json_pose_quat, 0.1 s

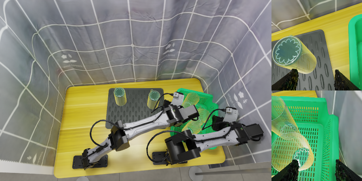R 165 -483 195, 71 -13 -69, -24 -97 -6, 46. L 267 -231 197, 77 -3 -63, -22 -95 -22, 45. Camera -92 -31 992, 49 -2 -87, -4 -100 0
{"right": {"position": [0.165, -0.483, 0.195], "rotation": [0.022, 0.911, -0.120, 0.394], "gripper": 0.046}, "left": {"position": [0.267, -0.231, 0.197], "rotation": [0.055, -0.891, 0.148, -0.425], "gripper": 0.045}}

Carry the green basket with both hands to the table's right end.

{"right": {"position": [0.164, -0.483, 0.195], "rotation": [0.022, 0.911, -0.120, 0.393]}, "left": {"position": [0.267, -0.233, 0.191], "rotation": [0.062, -0.891, 0.153, -0.423], "gripper": 0.046}}
